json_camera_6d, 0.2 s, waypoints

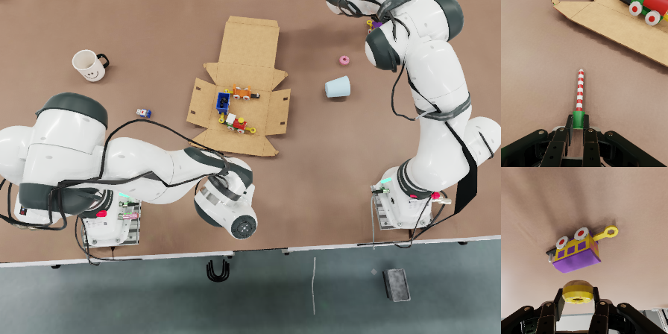R 537 -604 1269, 70 30 65, 13 -94 31, 40. L -83 89 1149, -19 -19 96, 92 -38 11, 16. Camera 1139, -1 -31 -95
{"right": {"position": [0.537, -0.604, 1.269], "rotation": [-0.706, 0.130, 0.697, 0.128, -0.944, 0.305], "gripper": 0.040}, "left": {"position": [-0.083, 0.089, 1.149], "rotation": [-0.342, -0.906, -0.248, 0.920, -0.377, 0.109], "gripper": 0.016}}

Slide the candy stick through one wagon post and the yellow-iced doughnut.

{"right": {"position": [0.508, -0.594, 1.245], "rotation": [-0.758, 0.099, 0.644, 0.136, -0.942, 0.305], "gripper": 0.041}, "left": {"position": [-0.086, 0.072, 1.102], "rotation": [-0.331, -0.910, -0.248, 0.923, -0.367, 0.116], "gripper": 0.000}}
